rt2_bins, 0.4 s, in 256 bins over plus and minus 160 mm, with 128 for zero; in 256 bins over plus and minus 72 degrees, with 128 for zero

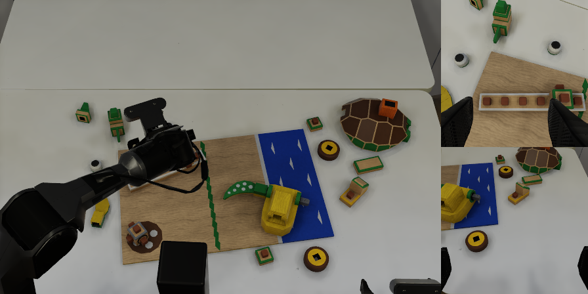R 102 -305 221, 85 5 -52, 6 -100 0, 100. L 394 142 182, 56 32 -77, 47 -88 -2, 58. Camera -239 -34 1082, 58 3 -82, 6 -100 0

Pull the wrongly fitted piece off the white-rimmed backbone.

0 128 128 128 128 128 128 0 136 102 102 130 125 129 107
